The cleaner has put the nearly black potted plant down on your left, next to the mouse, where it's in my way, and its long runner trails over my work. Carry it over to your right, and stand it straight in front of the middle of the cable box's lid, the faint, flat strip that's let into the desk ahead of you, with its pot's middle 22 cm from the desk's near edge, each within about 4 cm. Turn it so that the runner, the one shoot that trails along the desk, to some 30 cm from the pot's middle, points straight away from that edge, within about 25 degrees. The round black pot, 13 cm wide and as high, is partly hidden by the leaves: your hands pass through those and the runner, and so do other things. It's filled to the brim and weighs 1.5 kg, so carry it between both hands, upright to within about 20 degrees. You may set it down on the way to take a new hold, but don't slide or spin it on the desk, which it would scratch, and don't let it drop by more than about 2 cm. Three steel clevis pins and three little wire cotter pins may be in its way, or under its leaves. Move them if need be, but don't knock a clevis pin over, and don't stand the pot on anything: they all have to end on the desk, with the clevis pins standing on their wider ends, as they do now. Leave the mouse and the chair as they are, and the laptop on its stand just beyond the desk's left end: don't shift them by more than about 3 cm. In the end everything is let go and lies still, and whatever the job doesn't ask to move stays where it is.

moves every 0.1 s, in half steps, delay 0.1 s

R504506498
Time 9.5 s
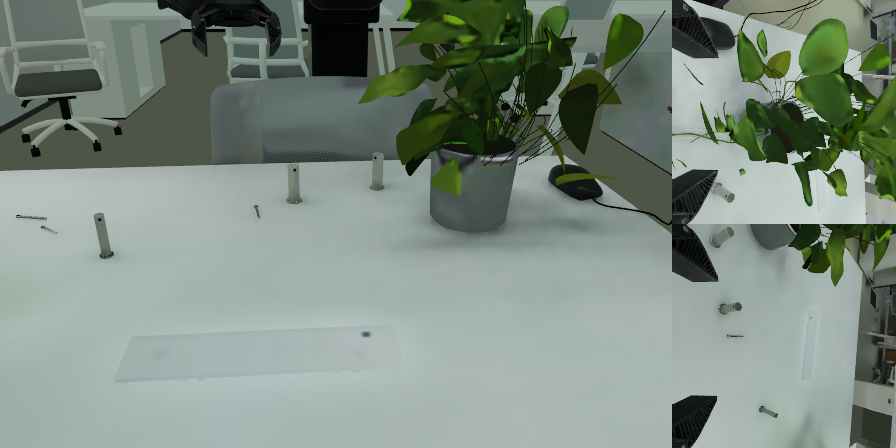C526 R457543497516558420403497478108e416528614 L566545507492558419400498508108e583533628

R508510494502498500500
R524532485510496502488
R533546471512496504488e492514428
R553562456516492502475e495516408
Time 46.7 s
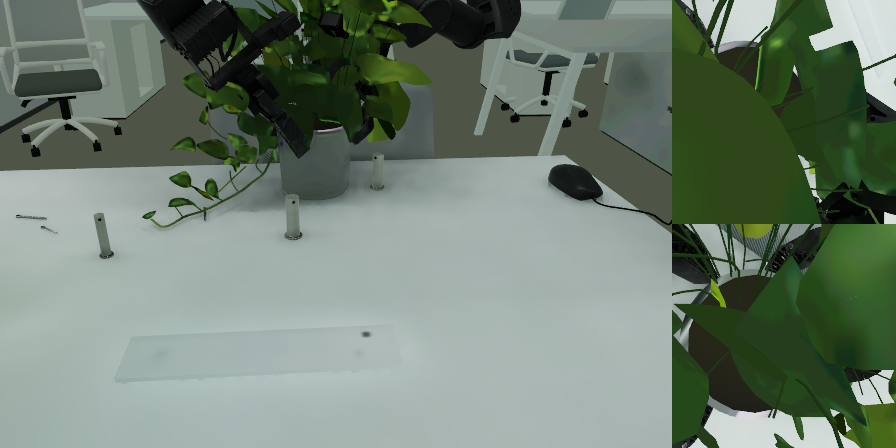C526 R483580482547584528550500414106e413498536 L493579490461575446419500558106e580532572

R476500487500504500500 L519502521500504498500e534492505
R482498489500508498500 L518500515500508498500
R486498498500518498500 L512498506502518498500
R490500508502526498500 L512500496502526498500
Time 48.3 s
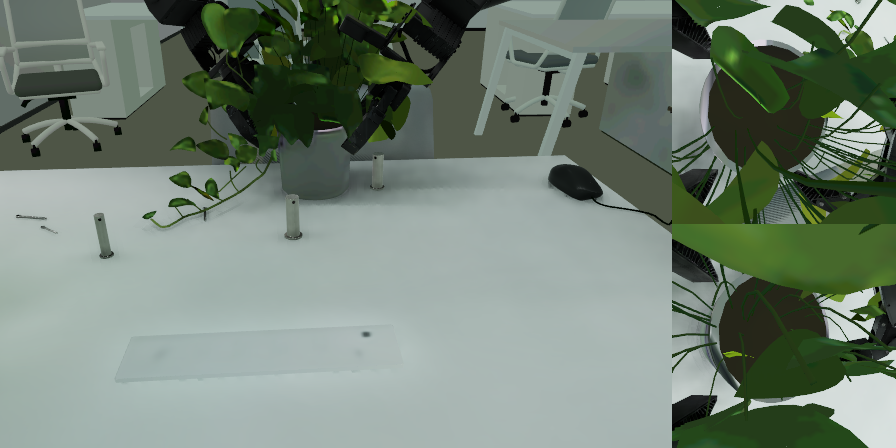C526 R478579489556578472456500410108e388494562 L501579486442581503505500600108e594500543

R517502520498534496500 L495502478498536494500
R518502513500528496500 L493502482498528496500
R520498505500520496500 L492502490500518498500
R518498501500512498500 L492502494500510498500
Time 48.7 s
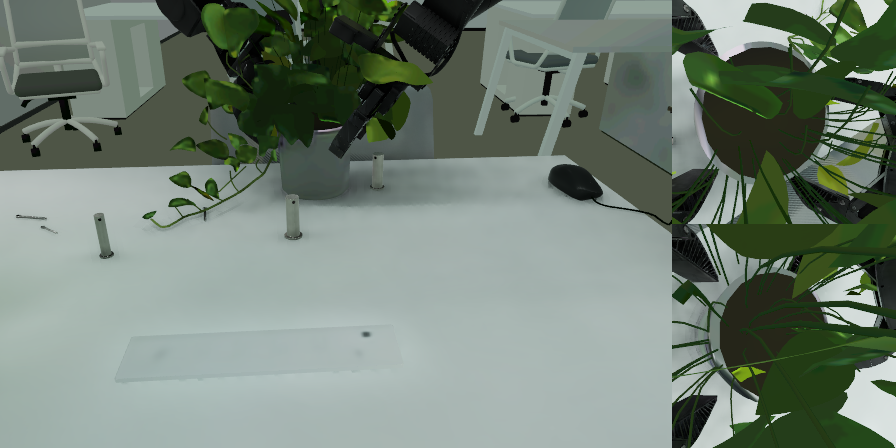C526 R481580492547576456432500427108e388498566 L500580482448584518533500594108e582497536

R518498491 L486500500
R522498485 L480500507
R515496482498500498493 L480500509500500500493
R512492486498500498494 L482498509500502502493
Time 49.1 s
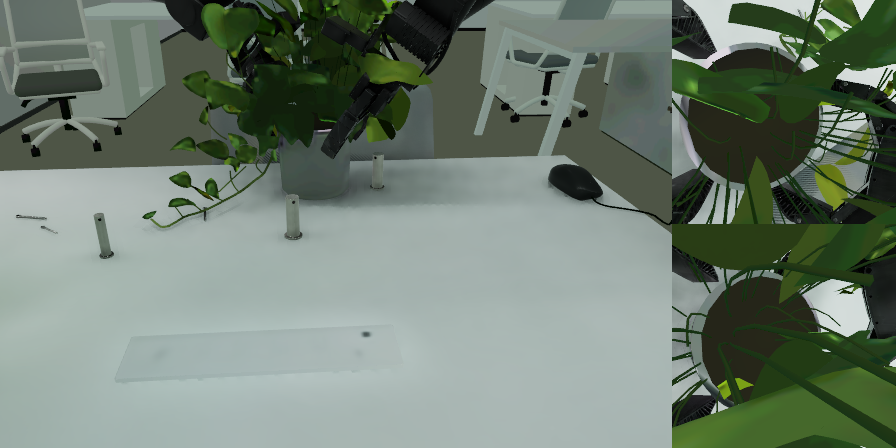C526 R484580491546576454429500429107e390501565 L498580482450584520536500593108e578497535

R510490490498500498491 L478496513502502504491
R514484490496500496493 L472494517502504506493
R520480487496500494491 L467492521502506506490
R524476485496500492490 L461490525502506508490
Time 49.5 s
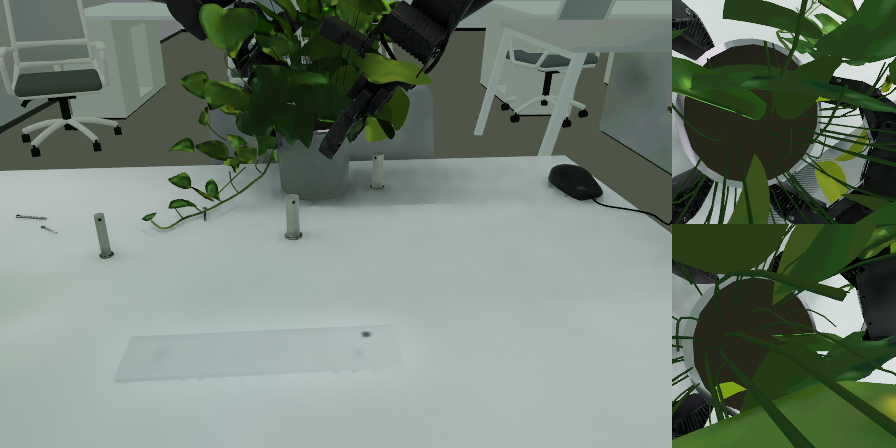C526 R485580490546576454429500429105e391502564 L497580483450584520536500593106e578497535

R522476485496500492490 L463490525502506508490
R522476485496500492490 L463490525502506508490
R522476485496500492490 L463490525502506508490
R522476485496500492490 L463490525502506508490
R522476485494500494490 L463490525502506508490
R522476485494500494490 L463490525504506508490
R522476485496500492490 L463490525504506508490
R522476485496500492490 L463490525502506508490
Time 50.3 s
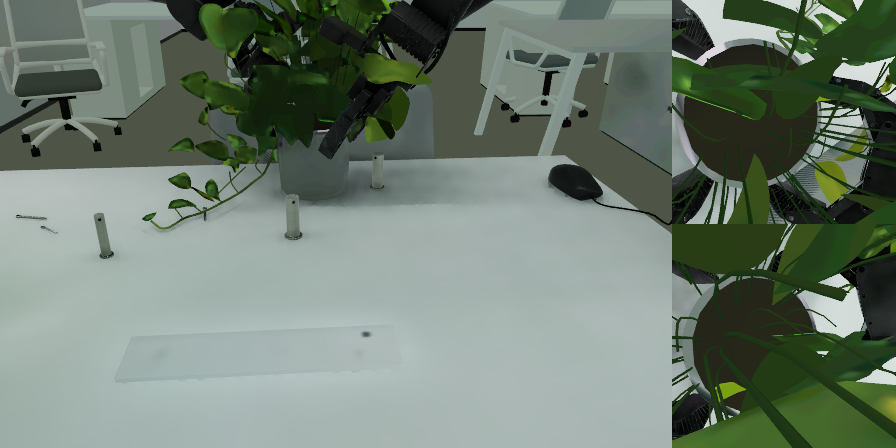C526 R485580490546576454429500429106e391502564 L497580483450584520536500593106e578497535

R522476485496500492490 L463490525502506508490
R522476485494500492490 L463490525502506508490
R526468483494500492490 L463482525502506508490
R529460481492500492490 L461476523502506510490
R527448479492500492490 L461464523502508510490
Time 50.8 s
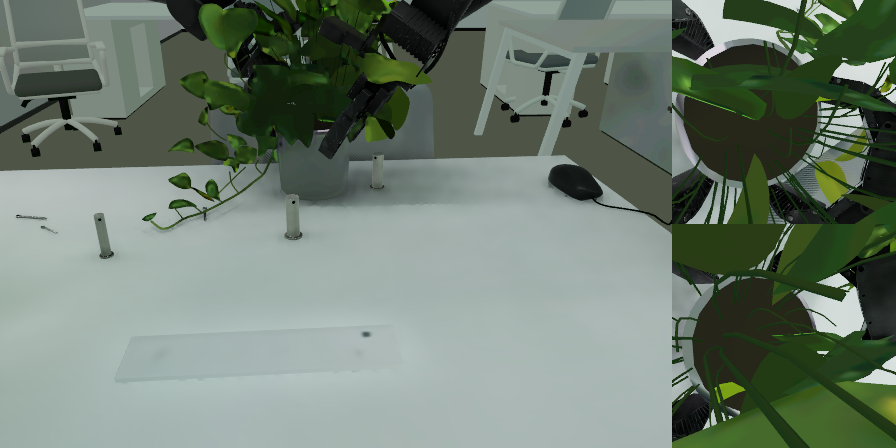C526 R485580490546576454429500429106e391502564 L497580483450584520536500593106e578497535

R527434479492500490490 L461450523502508510490
R525430475492496490490 L459444519502506510490
R523434473492494492490 L457448519502502510490
R521440471492490492490 L454454517502498510490
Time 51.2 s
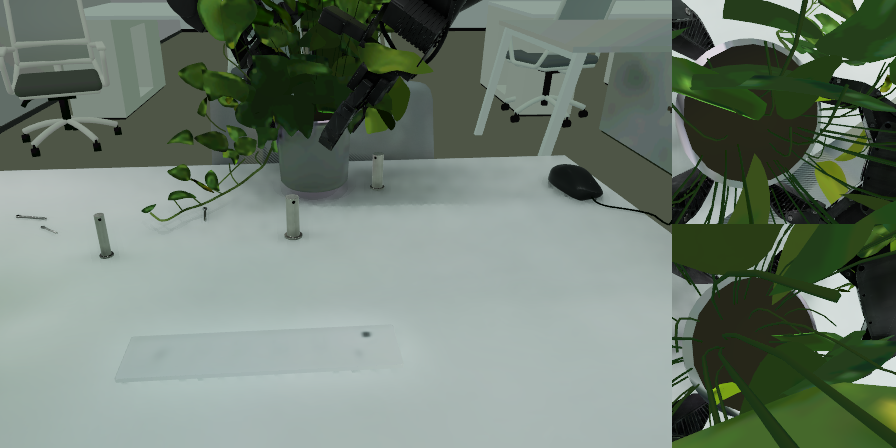C526 R485576490546576455430501429105e390500564 L497576483450584519535500594106e580495535

R519444471492486492490 L452458517502496512490
R517450467494480492490 L446464514502490514490
R515458466496474492490 L444468512502486514490
R513464466496470494490 L440470510502480514490
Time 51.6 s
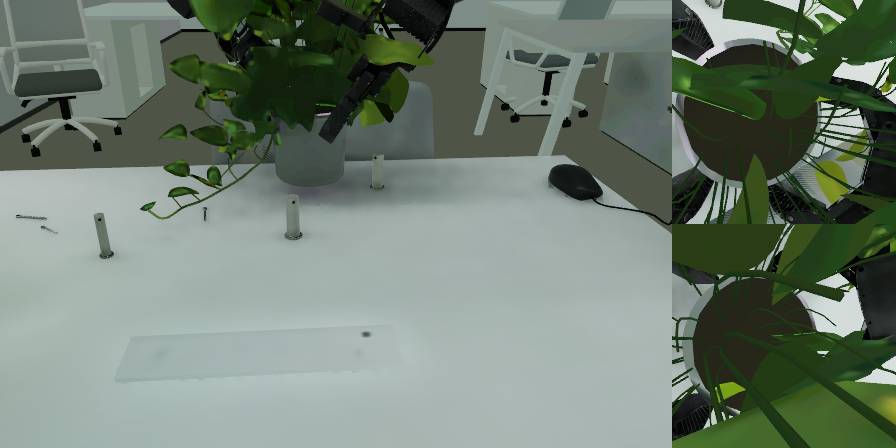C526 R482573488550577461438500421105e389496562 L495573481447584514525500597106e582495535

R513466466496466496490 L436470508502476514490
R515468466498462496490 L434468506502476516490
R517468465498462494490 L434466504500474516490
R519470467498462494490 L434464502498474516490
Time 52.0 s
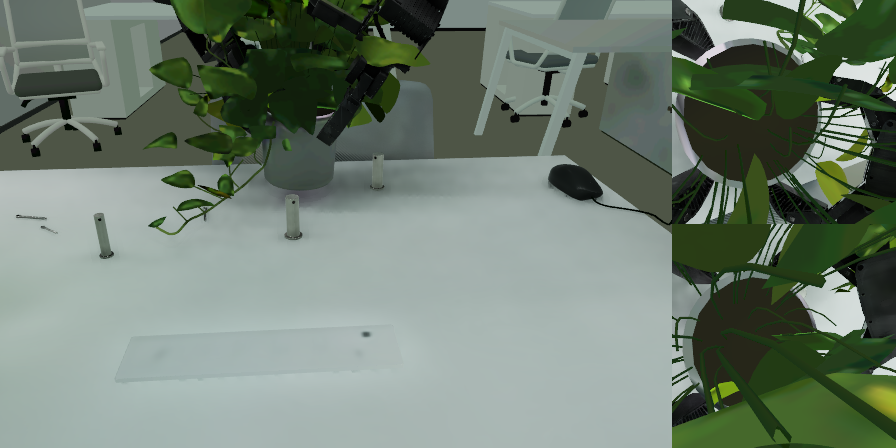C526 R477572482555580475458500409105e389493558 L491573478443582501502500600105e583498537

R519474471498460496490 L432464500498474516490
R519474469496460496490 L432462496498474516490
R519478473498460496490 L430462494496474516490
R519480473498458496490 L430460492497472518490
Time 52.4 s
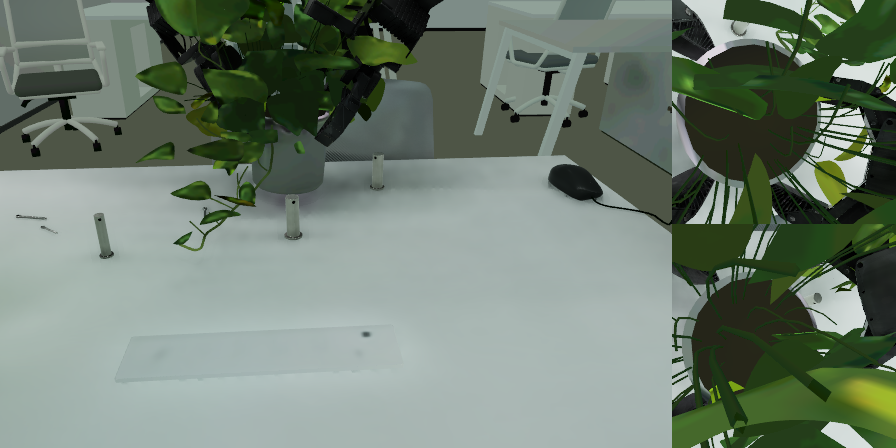C526 R472572476556582490481500402105e393492552 L487573475442580486477500597105e581503539

R519482475500458496490 L432458490497472518490
R519482475500460496490 L432458488494472516490
R519484475498462498490 L434456486494472516490
R521486479498466498490 L436456486494476516490
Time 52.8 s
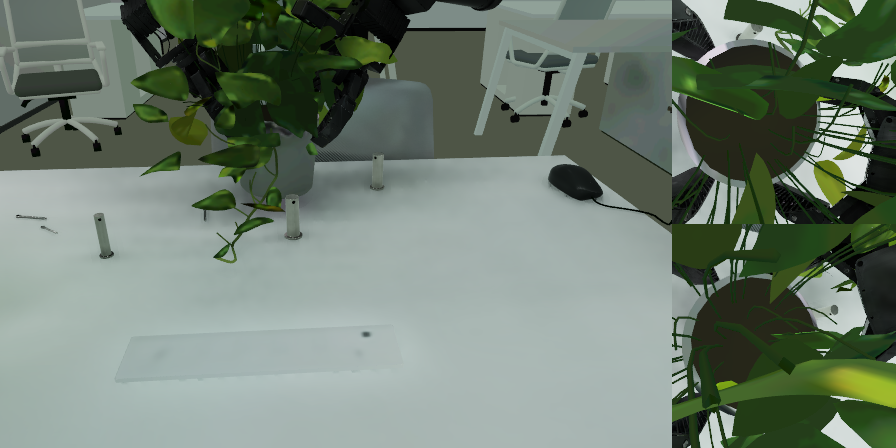C526 R467572469554584504507500400104e399493545 L482573472445578470453501589105e576510543

R523488481498468496490 L442458486494478516490
R526496487498474496490 L444464488494484514490
R528504491498478496490 L448470490494488514490
R532508495500484494490 L452476493494494514490
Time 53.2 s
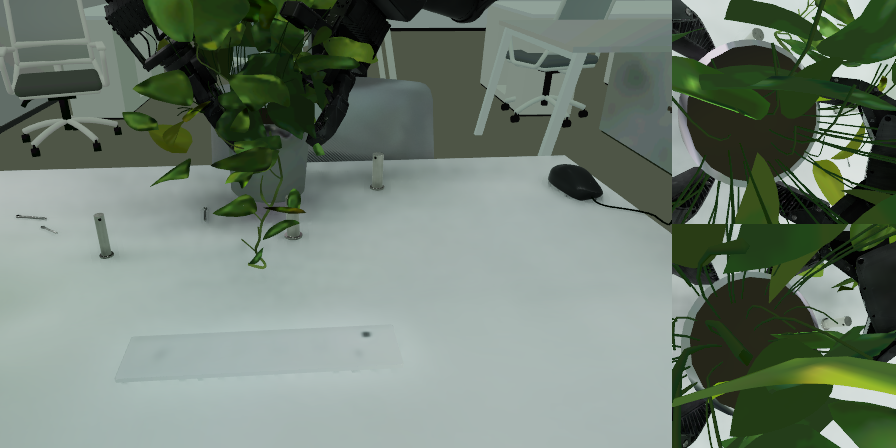C526 R465572464551585512523500403104e407494538 L478574469449576460439501579105e570516546

R532512499500488494490 L454478493496498514490e490498496
R534514503500492494490 L456480495496500512490e494492492
R538512503498494494490 L460478495494502510490
R540506505498494492490 L460472495494504510490
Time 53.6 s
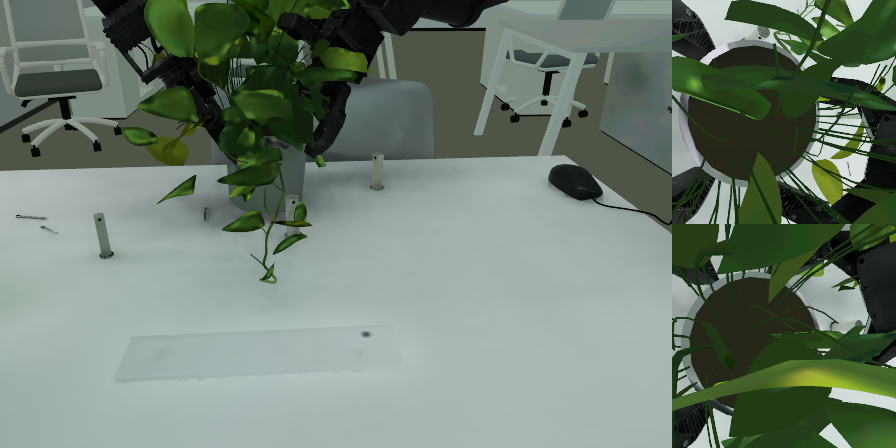C526 R464576463550586515527501404104e413495535 L477578469450576458436501577105e568517547

R536502507500494492490 L460470497494504512490
R536502507500494492490 L460470499496504512490
R536504507500494494490 L460472499496504512490e502488488
R536500507500494494490 L462470499496504510490e502484486
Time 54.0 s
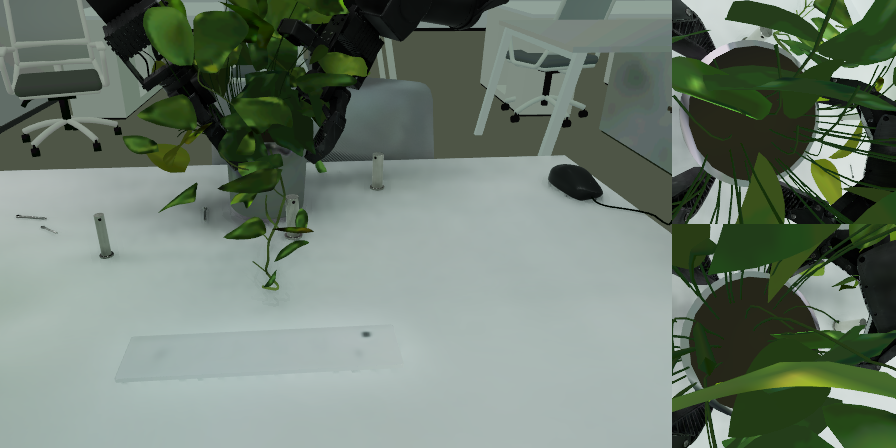C526 R464579463550586514527500404104e414496535 L477579468450576457436501576105e568517547

R538500511500494494490 L468474503498504508490
R536500513500492494490 L470476507498504508490
R536502515500492494490 L470480507500504508490
R536502515500492494490 L470478507500504508490
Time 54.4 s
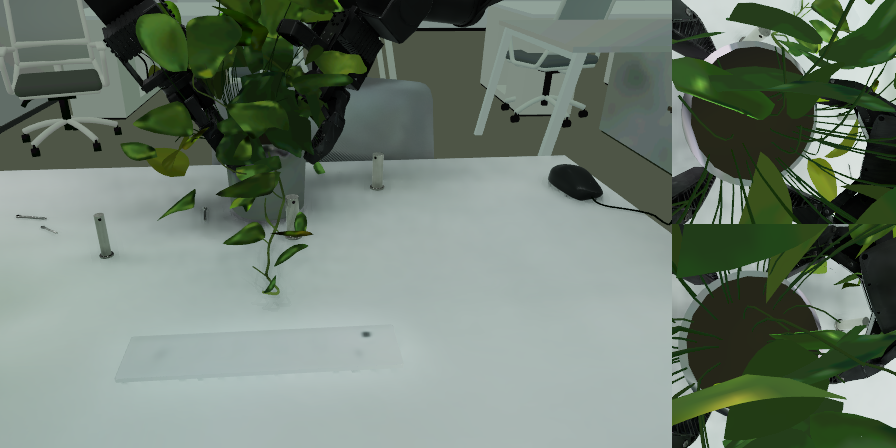C526 R463579463550586514526501404104e414496534 L477579468450575457436501577105e569516546

R536500513500492494490 L470478507498504508490
R536500515500492494490 L470478507498504508490
R536500515500492494490 L470478507498504508490
R536500515500492494490 L470478507498504508490
R536500515500492494490 L470478507500504508490
R536500515500492494490 L470478507500504508490
R536500515502492494490 L470478507500504508490
R526500511500494496505 L478486507500504506504
R518502507500496498500 L484492506500502504500
R508502504500498498514 L492496508502502502514
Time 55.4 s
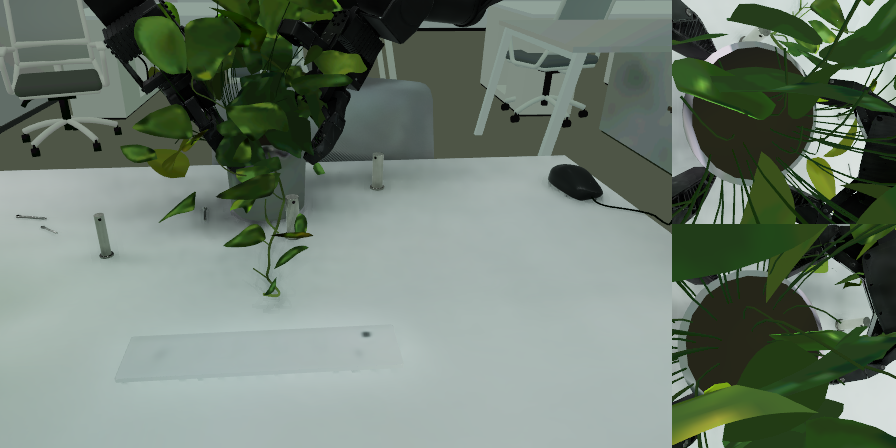C526 R463580463549586514526500404104e415496534 L477579468450575457436500577105e570516546

R498502500500500500500 L500502510502500500500
R488502498 L510502516
R476502495 L519500521e530498505
R470478491 L527484523e540494503
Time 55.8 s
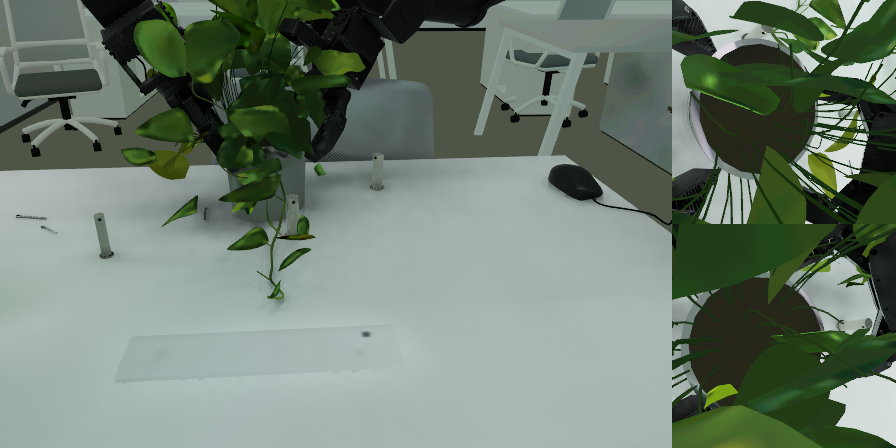C526 R462580463549586514527500404107e414496535 L477580471449575458436499577107e572516547

R472454491 L531466521
R460426499 L543450533
R450412513 L559444542
R449416523 L569450550
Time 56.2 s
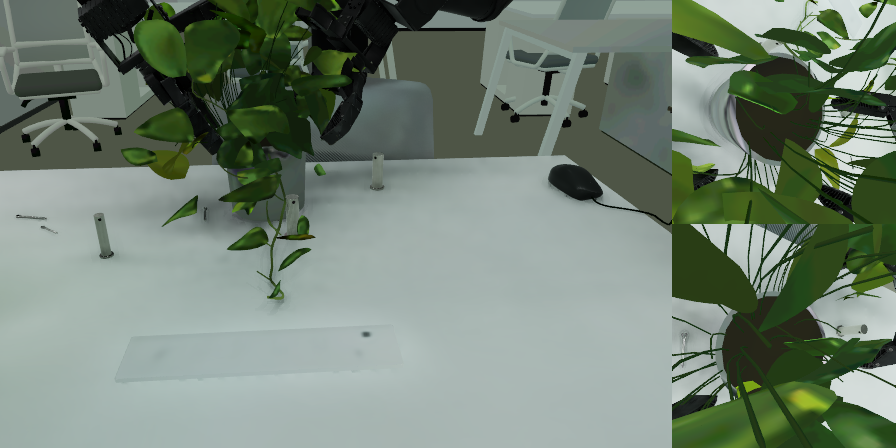C526 R455570463549586515527501404107e409492536 L485573477449576458436500577107e581515549

R455426527 L574456552
R471450521 L576460554
R482468513 L576460552
R494486506 L563466544
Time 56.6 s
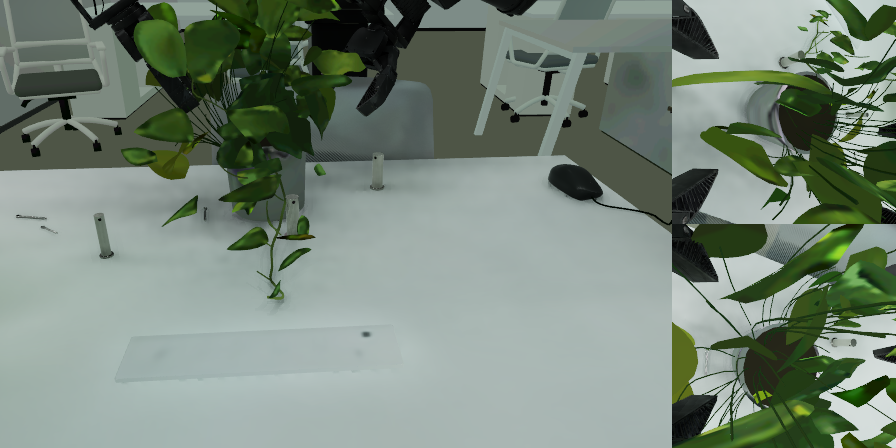C526 R447558468549586514527501404107e398486543 L500564488449576459436499577107e596515556

R498494500 L553474534
L533484523
L520492511
L508496506
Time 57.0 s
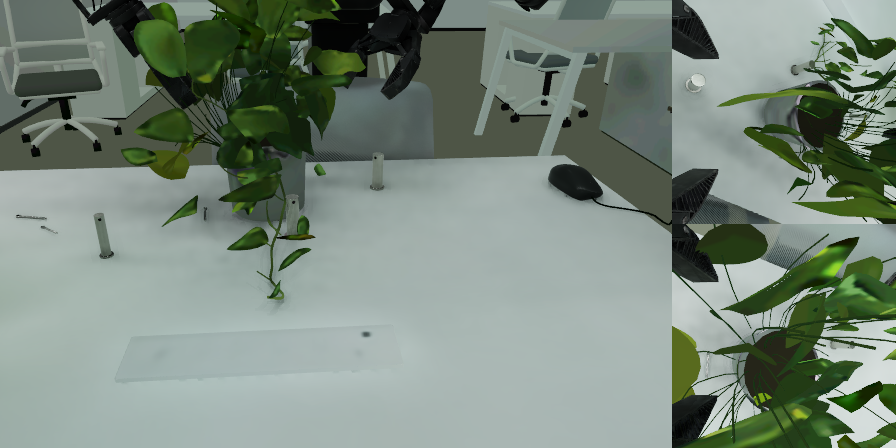C526 R446557469549586514527501404107e397485544 L508559494449575458436499577107e605513562

L504498502
hold
hold
hold
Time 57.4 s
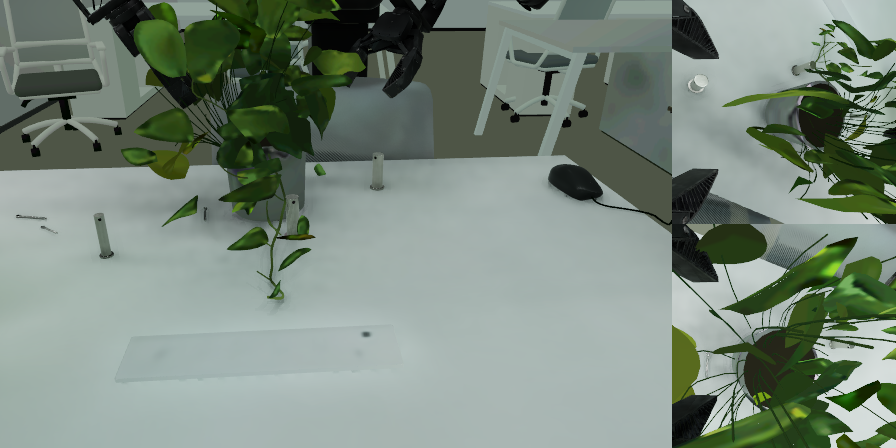C526 R446557468549586514527500404107e397485544 L509559494449575458436500577107e605513563

hold
hold
hold
hold
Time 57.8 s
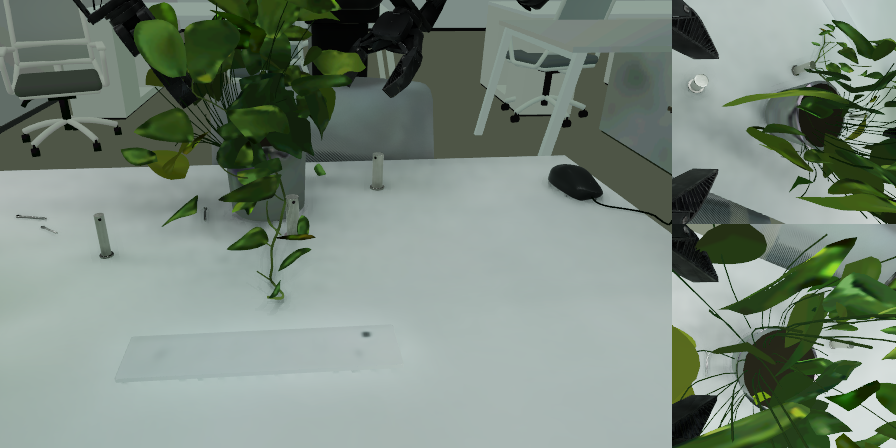C526 R446557468549586514527500404107e397485544 L509559494449575458436500577107e605513563

hold
hold
hold
hold
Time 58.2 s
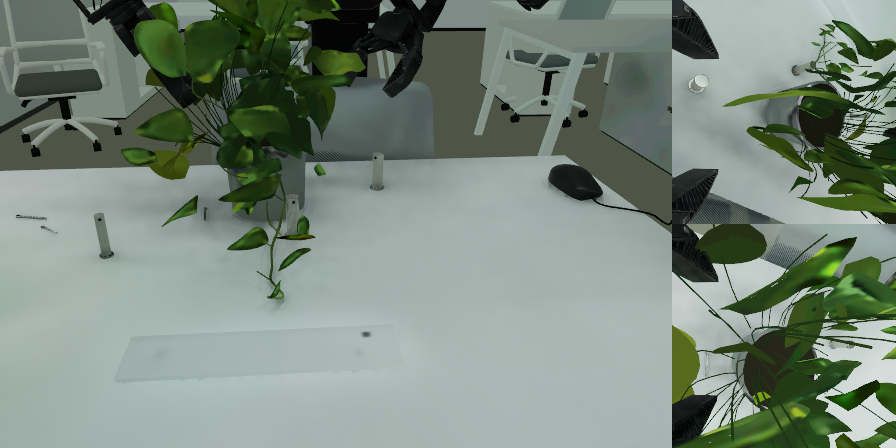C526 R446557468549586514527500404107e397485544 L509559494449575458436500577107e605513563

hold
hold
hold
hold
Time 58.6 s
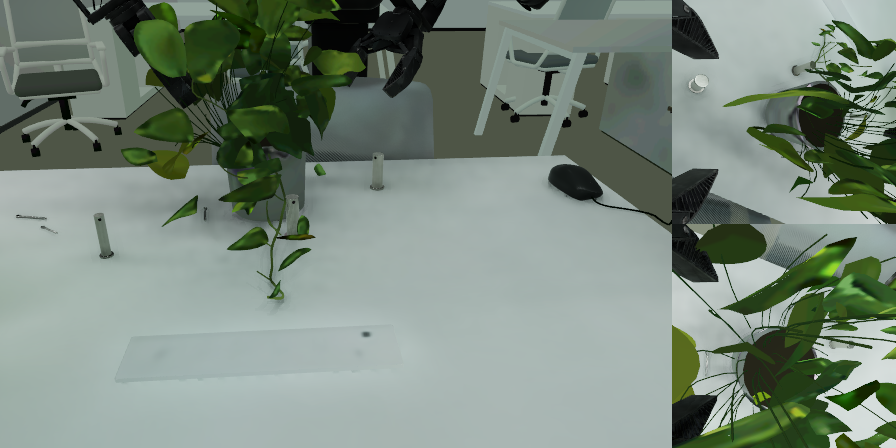C526 R446557468549586514527500404107e397485544 L509559494449575458436500577107e605513563

done
